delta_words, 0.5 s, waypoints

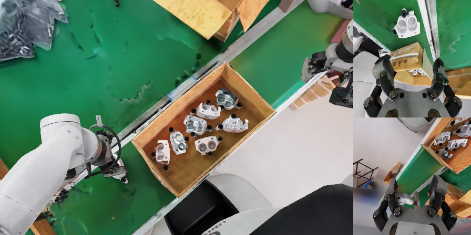R 366 665 253, -4 99 -16, -98 0 21, 89. L -174 799 74, 22 97 -1, -25 7 97, 98. Camera 958, 0 98 22, 100 0 0

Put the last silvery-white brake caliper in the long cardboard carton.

R close 1 L left 18 down 54 near 17 tipnear 4 ccw 7 tipright 4 open 1
